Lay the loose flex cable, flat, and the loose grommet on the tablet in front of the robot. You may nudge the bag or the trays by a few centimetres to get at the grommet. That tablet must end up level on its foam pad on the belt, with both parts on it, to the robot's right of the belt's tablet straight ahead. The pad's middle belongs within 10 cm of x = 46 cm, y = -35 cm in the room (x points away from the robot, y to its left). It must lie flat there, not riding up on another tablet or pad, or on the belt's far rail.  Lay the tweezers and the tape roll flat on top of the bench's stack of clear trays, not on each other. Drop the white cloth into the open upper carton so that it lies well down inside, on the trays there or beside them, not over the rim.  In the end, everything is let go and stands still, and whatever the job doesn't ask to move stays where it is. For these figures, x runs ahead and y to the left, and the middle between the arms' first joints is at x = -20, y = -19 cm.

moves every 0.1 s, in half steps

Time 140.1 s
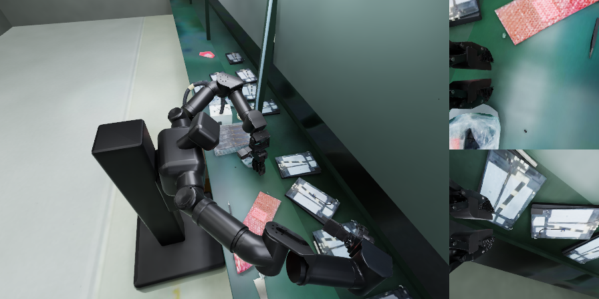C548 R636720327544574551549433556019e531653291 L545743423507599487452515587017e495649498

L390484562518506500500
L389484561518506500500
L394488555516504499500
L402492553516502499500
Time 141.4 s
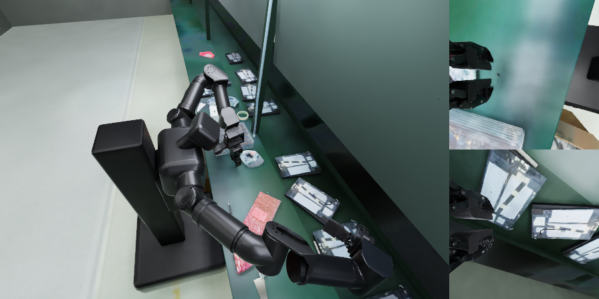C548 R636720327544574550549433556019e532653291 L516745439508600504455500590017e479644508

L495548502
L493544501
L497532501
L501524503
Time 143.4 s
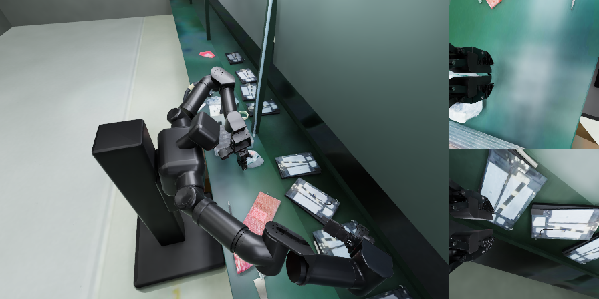C548 R636720327544575550549433556019e532653291 L529745431511599503455503589005e490643500

L611474427493500492496
L609480426493500492496
L609486426493500492496e560496430
L610490424493498492496e558500424
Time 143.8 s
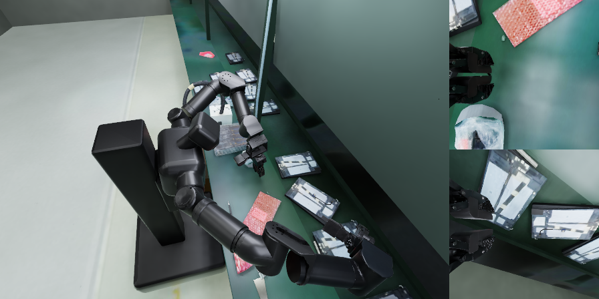C548 R636720327544575550549433556019e532653291 L551741416517599498455510589005e503643487

L608492428495498493496
L607496425492498494496
L608498424490498493496
L608498424490496493496
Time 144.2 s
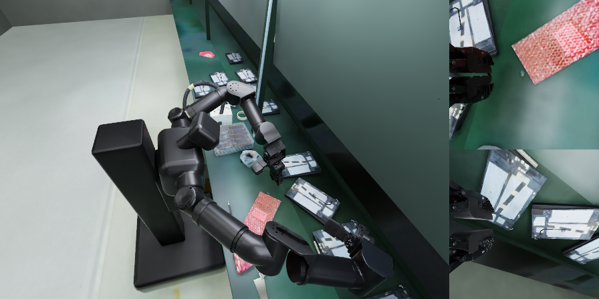C548 R636720327544575550549433556019e532653291 L574740401522597493455517587005e512648472

L605498424491496491496
L605498424489496490496
L588506436490498493496
L573514448492498494496e518574444
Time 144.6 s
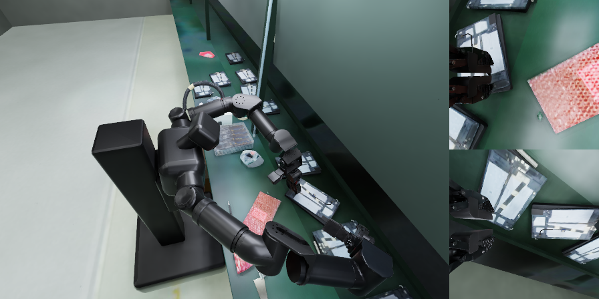C548 R636720327544575550549433556019e532653291 L594740388529595488454525586005e518656457

L541522470496498495496e509574473
L512530481
L500524491
L498520495
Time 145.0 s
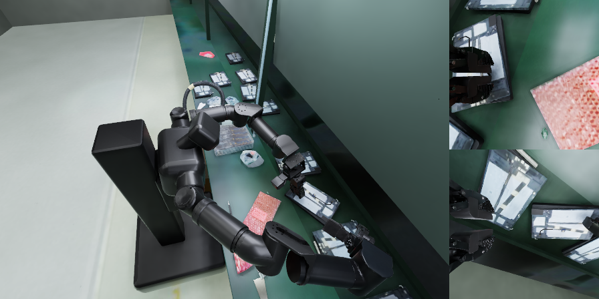C548 R636720327544575550549433556019e532653291 L598745385530594487454527585005e519666454

L500510496498500499514
L502502496498500499509
L501498498500500500506
hold
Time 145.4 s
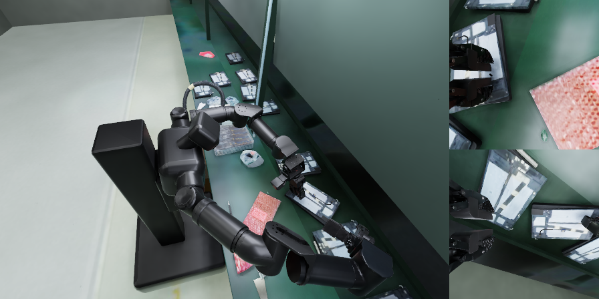C548 R636720327544575550549433556019e532653291 L598746385530594486454527585013e519667454

hold
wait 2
L487480500498498504500
L475462505497496505500
L442448503493484517509
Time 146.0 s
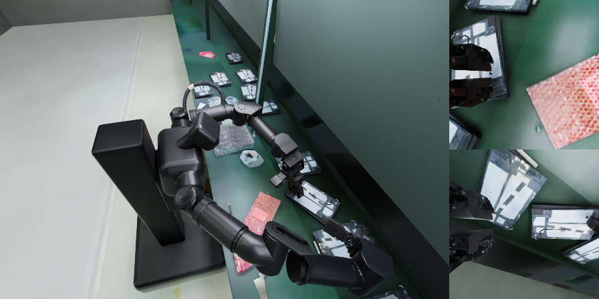C548 R636720327544575550549433556019e532653291 L593742386526596486449526582014e519665457

L410446503491474527509
L389450496491470527507
L381456498494468524500
L377460498500468518500
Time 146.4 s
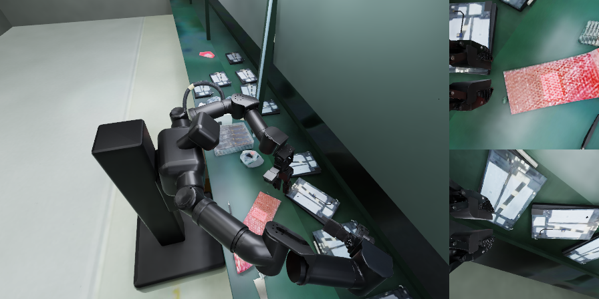C548 R636720327544575550549433556019e532653291 L570733386511598486427517566021e517661465

L378462499504468514500
L375466497506466510500
L374470495507464508500
L378482488502464510500
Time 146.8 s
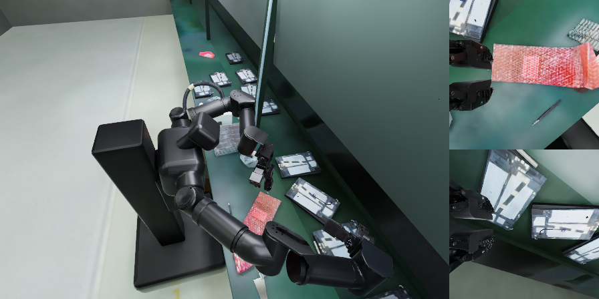C548 R636720327544575550549433556019e532653291 L544728386506600492410508543021e517658464

L385490482496462512500
L422500486494474511500
L457500487495490506500
L476502494495490502500
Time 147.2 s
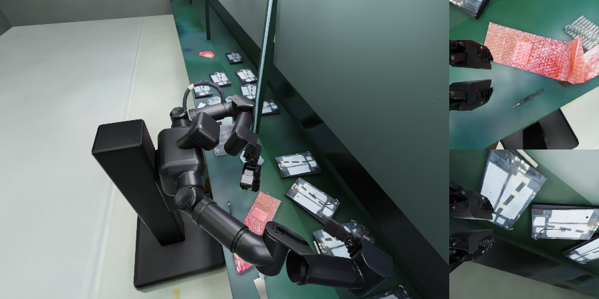C548 R636720327544575550549433556019e532653291 L530728384501599490404504528021e518661460

L477496497495490502500
L472498497494486503500
L471500494494484503500
L465502493491482504500
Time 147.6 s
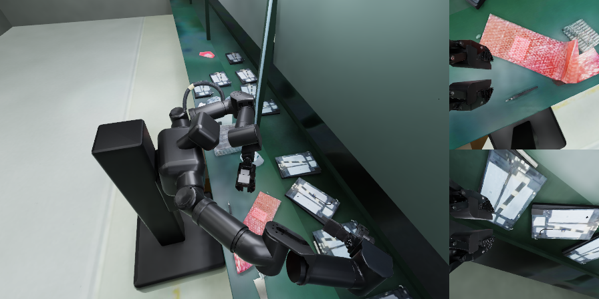C548 R636720327544575550549433556019e532653291 L524729382501599484402504518021e517655461

L462506491488482505500
L447518485480472508500e488494539
L434528479474464507500e479476561
L432550483475460505500
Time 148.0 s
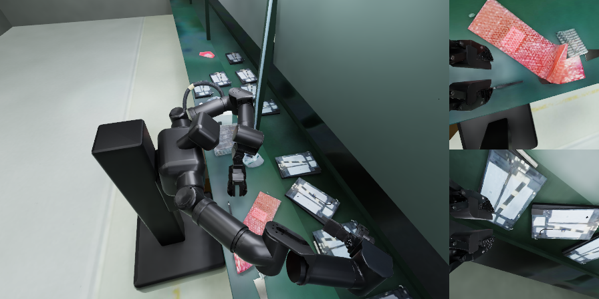C548 R636720327544575550549433556019e532653291 L514732377504595468400502495021e516656467

L431566477471460503500
L447564481482476504500
L466554487493492505500e500540504
L492528489e502512496
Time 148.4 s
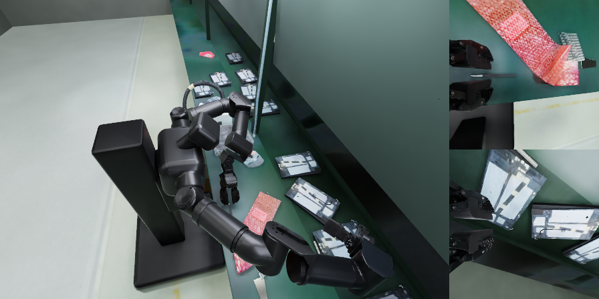C548 R636720327544575550549433556019e532653291 L506743372509590458402500480021e514665473

L493510501
L496502503
L497502501
L497500501
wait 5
L501510485511500501500
L505520469519500503500
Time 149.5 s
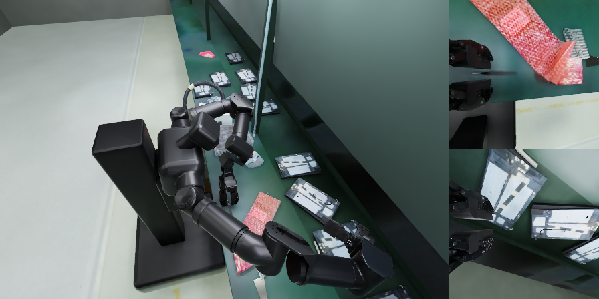C548 R636720327544575550549433556019e532653291 L505745370507592462402499480021e516665468

L512528464519500503500
L514536469517500502500
L510534481511500501500
L505526491
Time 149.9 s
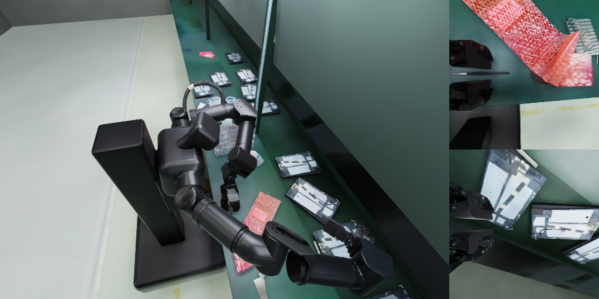C548 R636720327544575550549433556019e532653291 L507751364506595470402500480021e519663454

L504522497
L501520494
L502512496e501528498
L501506498
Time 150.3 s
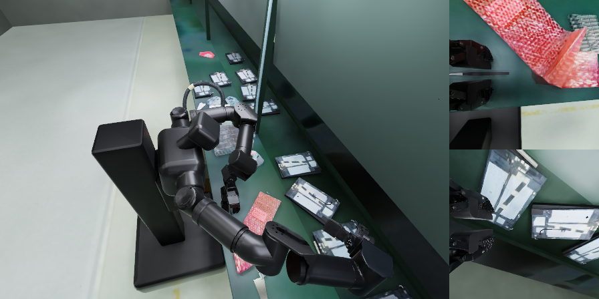C548 R636720327544575550549433556019e532653291 L507754364505596471402499480021e519667454

L502502496500500500479
L504502500500500500479
L500480504498498499486
L499462511500498500494
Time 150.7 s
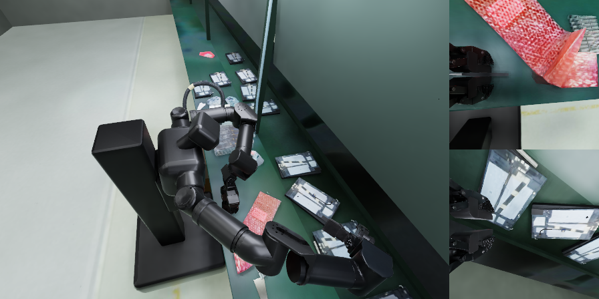C548 R636720327544575550549433556019e532653291 L507752364505596471402499480007e519667455

L500432518500500500494
L502412526499500497494
L504406527
L501408528
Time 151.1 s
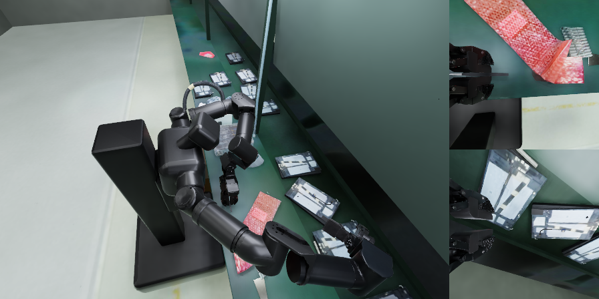C548 R636720327544575550549433556019e532653291 L505735370505596471402499480007e518656460

L503428520e483430523
L506450514e485442515
L504476509
L505490503
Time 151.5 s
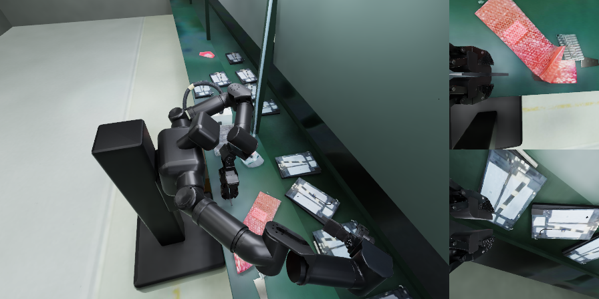C548 R636720327544575550549433556019e532653291 L506727372506595471402500480007e515647463

hold
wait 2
L504500505e499496502
L510508516504496500494e495490504
L519520537510492498494e493480510
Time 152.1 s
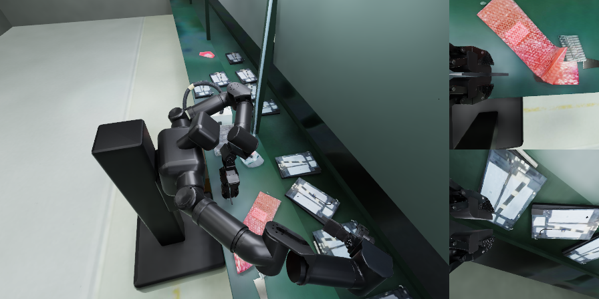C548 R636720327544575550549433556019e532653291 L507728374506596473402500478007e514645464

L527530555515488497494e488472514
L537534576518484496494e481462519
L544534593520482497494e475454525
L551532610522476496494e468448531
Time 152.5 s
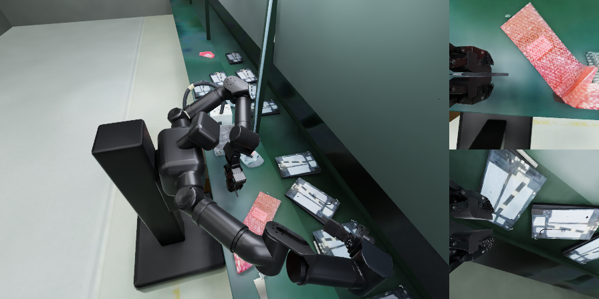C548 R636720327544575550549433556019e532653291 L514734390510598486406505467007e510637468

L552528625522472496494e461444531
L551522640521468495494e452440536
L552512650519464494494e444438538
L545504655517460493494e438438537
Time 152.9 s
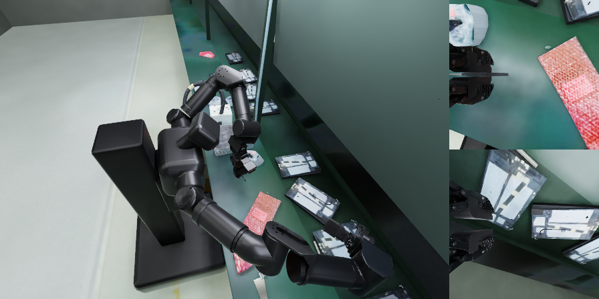C548 R636720327544575550549433556019e532653291 L524738418514599502416513447007e500625475

L540494656514458494494e430442538
L528486657510456494494e423446539
L522480652505454491494e416450539
L509476642500454491494e412456538
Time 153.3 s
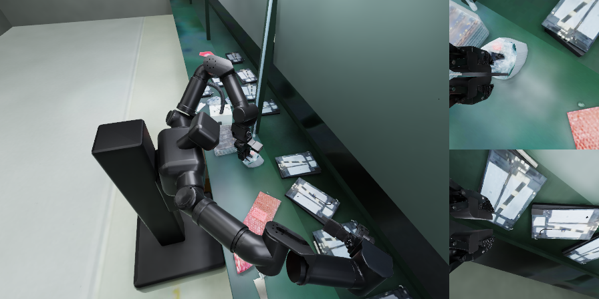C548 R636720327544575550549433556019e532653291 L529735448516598511437519424007e485615483

L500474629498454490494e411464537
L493476616494456490494e412472535
L486480599489458490494e411480532
L484482586486460488494e412486530
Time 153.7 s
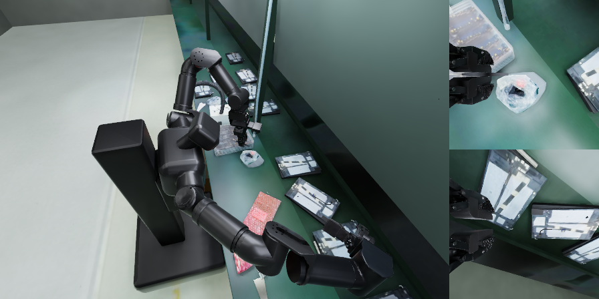C548 R636720327544575550549433556019e532653291 L528731470520597511465517408007e467609489

L479484570483464489494e415494528
L478488559485468490494e423500525
L481492544483472489494e432504523
L485494533483476489494e440508520
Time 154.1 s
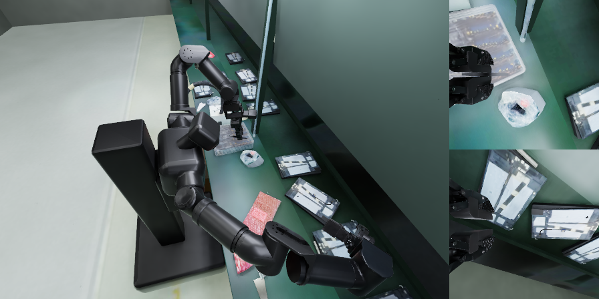C548 R636720327544575550549433556019e532653291 L524729480526597504487507401007e452609494

L488496523486480493494e450510517
L490498515488484493494e462510512
L493500510491488495494e471506507
L495500506495494497494e484504505
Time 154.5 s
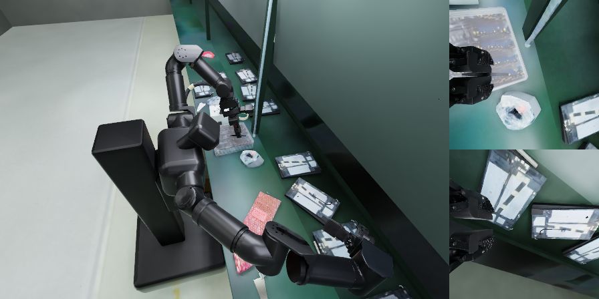C548 R636720327544575550549433556019e532653291 L523728483529596499497500400007e445611497

Le492502503
hold
hold
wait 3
L500518500
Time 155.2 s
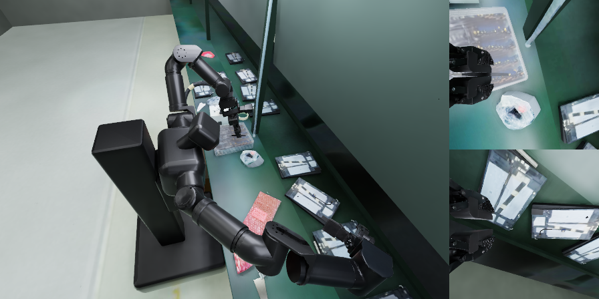C548 R636720327544575550549433556019e532653291 L523728483530595499497500400007e445611497

L500534500
L495538497
L495530497
L496522500
